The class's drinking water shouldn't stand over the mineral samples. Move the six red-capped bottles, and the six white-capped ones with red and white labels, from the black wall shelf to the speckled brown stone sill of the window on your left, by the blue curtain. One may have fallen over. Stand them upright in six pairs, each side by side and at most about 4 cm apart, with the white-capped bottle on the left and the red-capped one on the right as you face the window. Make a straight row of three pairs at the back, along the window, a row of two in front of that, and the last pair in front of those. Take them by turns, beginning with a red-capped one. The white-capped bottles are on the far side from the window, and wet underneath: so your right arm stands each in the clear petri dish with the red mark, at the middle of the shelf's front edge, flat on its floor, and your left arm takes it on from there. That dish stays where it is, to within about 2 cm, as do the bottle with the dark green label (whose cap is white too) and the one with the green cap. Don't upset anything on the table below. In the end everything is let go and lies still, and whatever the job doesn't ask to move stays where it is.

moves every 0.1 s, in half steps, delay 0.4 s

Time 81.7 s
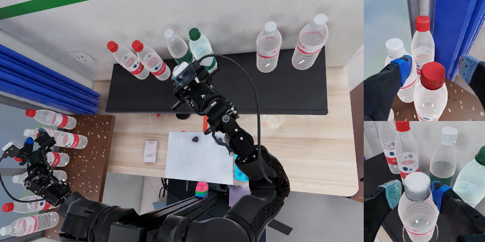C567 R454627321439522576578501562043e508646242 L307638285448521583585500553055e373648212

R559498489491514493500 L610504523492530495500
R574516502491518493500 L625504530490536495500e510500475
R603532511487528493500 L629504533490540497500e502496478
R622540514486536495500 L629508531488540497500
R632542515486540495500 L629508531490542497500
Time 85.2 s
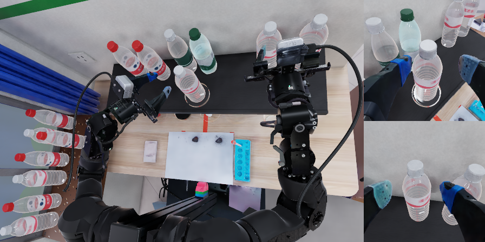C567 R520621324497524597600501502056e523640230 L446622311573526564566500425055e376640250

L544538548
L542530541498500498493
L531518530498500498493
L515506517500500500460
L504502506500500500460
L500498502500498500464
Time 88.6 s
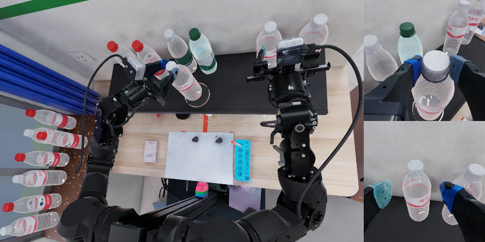C567 R520621324497524597600501502056e523640230 L453620320572526564566500425030e383638257

L369508465498476504490
L371510465498472504490
L371512465498468504490e486506399
L370510463496466504490e515532414
L368510461496462500490
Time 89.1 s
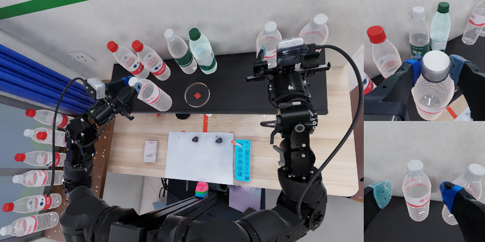C567 R520621324497524597600501502056e523640230 L423621313561526575578499437030e366637238

L370512457496458500490
L374512454496456502490
L377522448496456502490
L381530444496458502490
L386546437494458501490
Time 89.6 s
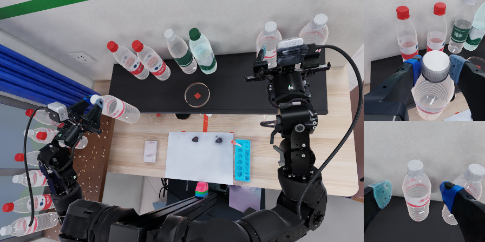C567 R520621324497524597600501502056e523640230 L390620303536526590593500463030e365640216

L390552435494456501490
L392554433496456498490
L396554430496458498490
L396548428498460500490
L396544428496460500490e519490464
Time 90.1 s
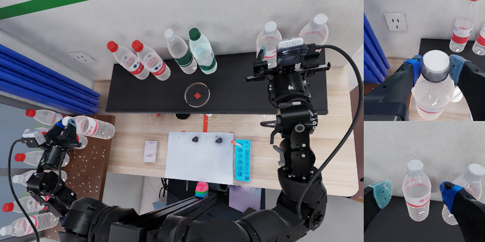C567 R520621324497524597600501502056e523640230 L359626289498526597600500502030e376647203

L390530433496460498490e495480468
L384520437496462498490
L384508458496464500490
L390498481498468502490
L422502505500482502490e452474506
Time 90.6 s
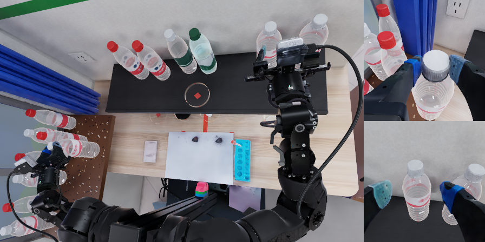C567 R520621324497524597600501502056e523640230 L332637272462525589592499540030e386650196

L447512512500490502490e462474499
L477528512494500501490
L490534505494500501490
L498516504
L502506506
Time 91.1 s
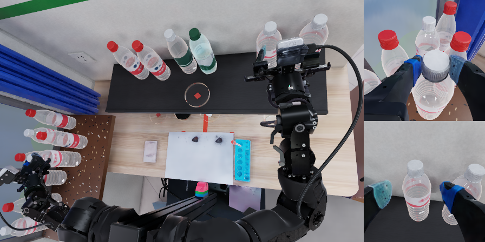C567 R520621324497524597600501502056e523640230 L307639264438525575577498564030e380647197

L502498506
L502498506
L502498506
L503498508
L501498506
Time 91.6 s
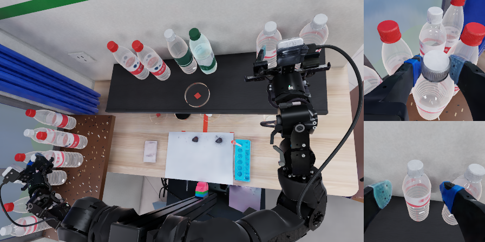C567 R520621324497524597600501502056e523640230 L304645264437527573576499565030e379646196

L500496504
hold
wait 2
L500510500
L500522500
L500524498498500498527
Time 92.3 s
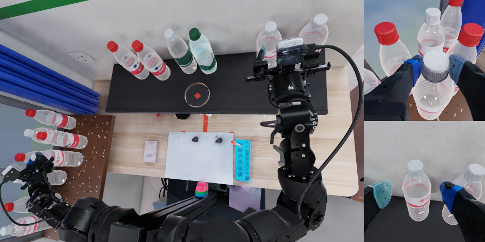C567 R520621324497524597600501502056e523640230 L305644264438526574576499564030e378646197

L500522496498500496527
L507500489500500496522e500488480
L516500479493498493505e503482470
L524488474492500495500
L530482475491502493500
L542498498491506493500
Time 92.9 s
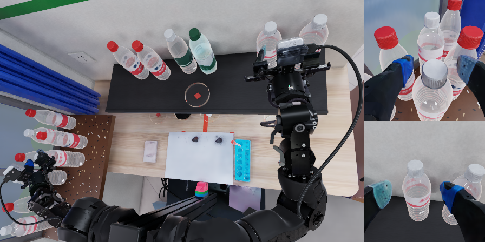C567 R520621324497524597600501502056e523640230 L305643265438522575577500563053e378646196

L550512524493510493500
L571522554491512491500e501494492
L584520569491512491500e494496501
L599514584491516493500
L597506584494512495500
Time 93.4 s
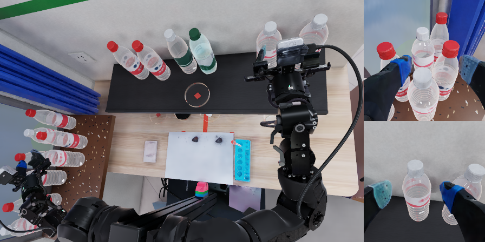C567 R520621324497524597600501502056e523640230 L312633265441520578580501560055e379643192

L600498588494514495500
L598496588494518495500
L598492586494524497500
L595496584492526497500
L594494587492530497500
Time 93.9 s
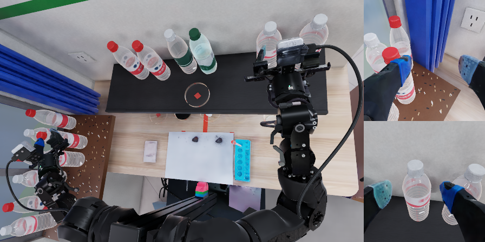C567 R520621324497524597600501502056e523640230 L333631284451522584586500551055e375642196

L594494587492536497500
L589498585492536495500
L587498585492536497500
L588500587492536499500
L588502589492536499500
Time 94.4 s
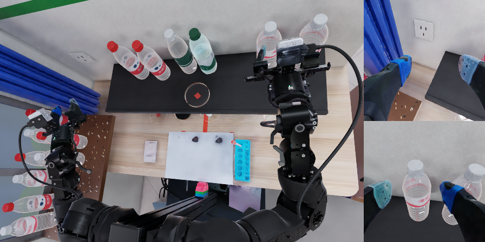C567 R520621324497524597600501502056e523640230 L359624308473522594596501527055e363638213

L581508582490532499500
L575508576492526497500
L557516555492518499500
L541518539492510499500
L522522520490504499500
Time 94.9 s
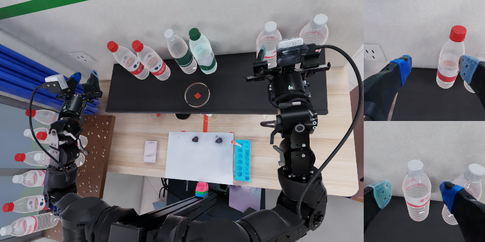C567 R520621324497524597600501502056e523640230 L382619329506522597600502494055e359629234

L515522507490502499500
L506522501492500501500
L506522501492500501500
L506524501490502501500
L508524501490502501500
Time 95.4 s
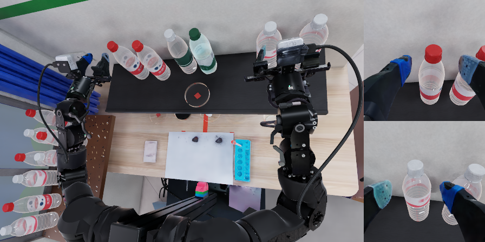C567 R520621324497524597600501502056e523640230 L392618340517522596598500482055e366631246

L504514500
L502508500
L502504500
L502504500
hold
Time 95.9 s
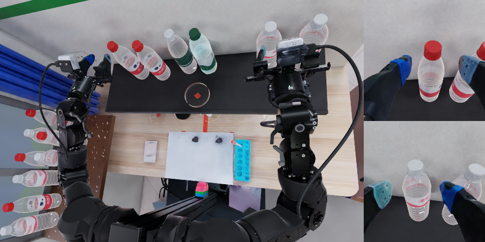C567 R520621324497524597600501502056e523640230 L392620340517525595598500482055e366632246

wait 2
L503510516
L506520530
L512532549
L513536563
L513530555500500498493
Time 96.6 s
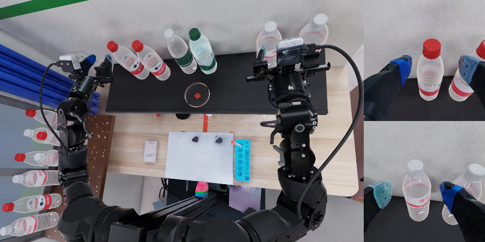C567 R520621324497524597600501502056e523640230 L393621340517526595598500482055e367632247

L507518542500500498493
L500504522500498500460
L499500508500500500460
L500498500502500500464
L500498500500500500470
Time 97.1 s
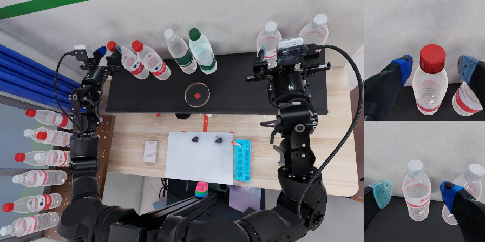C567 R520621324497524597600501502056e523640230 L395628352518526595598500482051e374633254

L500484500504500500470
L502472500508500499470
L500456500508500499490
L502442500510500497490
L500438502510500497490
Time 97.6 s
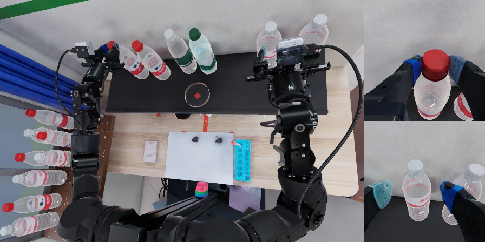C567 R520621324497524597600501502056e523640230 L395629354517527595598500482031e375633256

L498434504512500497490
L498442504510500497490
L498456502506500498490
L498464502506500498490
L500464504510500497490
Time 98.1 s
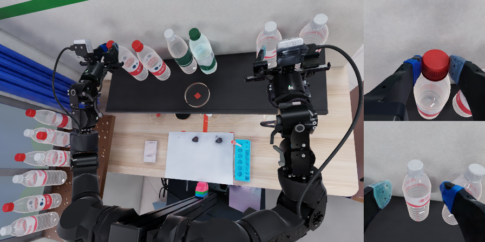C567 R520621324497524597600501502056e523640230 L396626354517530594598501482031e375632257

L502462504512500497490
L502462504512500497490
L500462504512500497490
L500468502510500497490
L500482500506500498490
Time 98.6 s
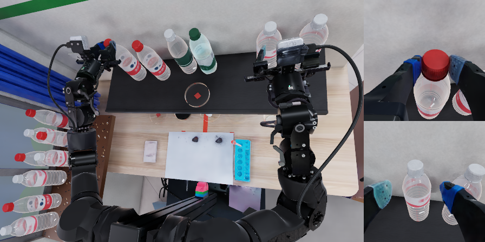C567 R520621324497524597600501502056e523640230 L395625354516532593598501482031e376630258

L500492500
L498496500
hold
hold
R498510518 L491498485
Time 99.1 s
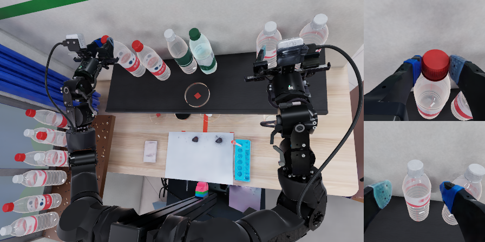C567 R520621324497524597600501502056e523640231 L396621354517528594598501482031e375630258

R493520537 L479498470
R487532563 L459506441498494502490
R485534580 L439512421496488502490
R490530567500500502493 L432510401496484502490
R494518551500500502493 L429506392498482504490
R498502528502500500460 L426506388499478506490
R497496512502500500460 L425506390498476504490
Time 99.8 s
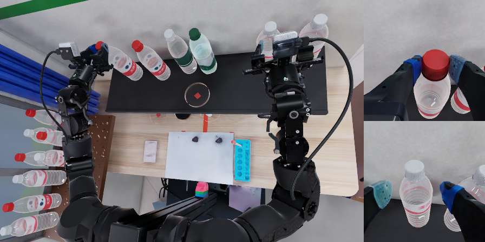C567 R519627333498525597600501502056e520641235 L391619346516526595599499484031e370631251

R498494504502500500465 L427506390498478504490
R500494502502500500471 L422506386498476504490
R500474502506500499471 L418512384496472504490
R500452502508500501471 L420516386496470502490
R494428501510498501490 L423524390496470502490
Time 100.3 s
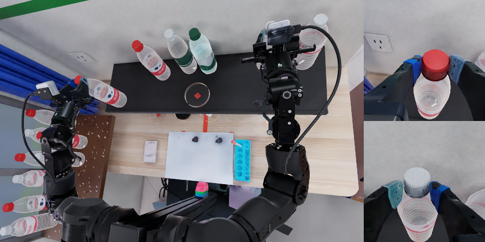C567 R518631341497525597600501502030e517640242 L373619319499526596600498502031e360632226

R488398499514496501490 L423532390496470504490
R467398493516490501490 L425546392494468502490
R449410486518486500490 L427552394494468501490
R420444477512478501490 L427552396496466500490
R399462470508472501490 L425552394496462500490
